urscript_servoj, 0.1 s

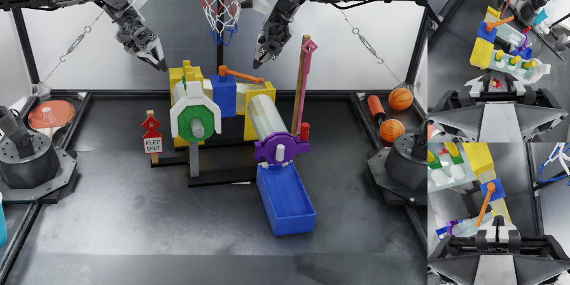R joints -31 -5 13 9 57 -23, 191 -86 229, 9 44 -90, 98 -18 1, 0. L joints 31 -24 28 -25 59 9, 111 143 264, -6 -59 -80, -85 -40 35, 37. Camera -830 7 729, 81 1 -59, 1 -100 0
servoj([-0.5413, -0.0935, 0.2222, 0.1532, 0.9993, -0.4045]) # right
rq_move(255) # right
servoj([0.5479, -0.4203, 0.4828, -0.4287, 1.0217, 0.1547]) # left
rq_move(134) # left

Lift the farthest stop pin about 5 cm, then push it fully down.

servoj([-0.5320, -0.0834, 0.2200, 0.1540, 1.0113, -0.3903]) # right
servoj([0.5701, -0.3992, 0.4185, -0.4667, 1.0238, 0.3714]) # left
rq_move(137) # left
